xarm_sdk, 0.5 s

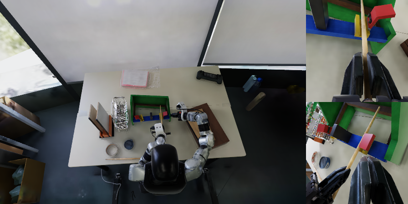R 367 -76 149, 36 73 -58, 45 -68 -58, 0. L 314 -9 103, 88 -9 -46, 3 -97 24, 7. Camera -99 42 1175, 49 0 -87, -3 -100 -2
right.set_servo_cartesian([366.5, -75.8, 149.4, -134.9, -34.9, 3.4])
right.set_gripper_position(0)
left.set_servo_cartesian([314.0, -9.4, 102.9, 151.9, -58.8, 26.2])
left.set_gripper_position(70)

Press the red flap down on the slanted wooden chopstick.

right.set_servo_cartesian([366.9, -75.1, 151.0, -134.9, -35.2, 3.4])
left.set_servo_cartesian([316.6, -12.2, 91.2, 150.0, -60.1, 25.5])
left.set_gripper_position(0)
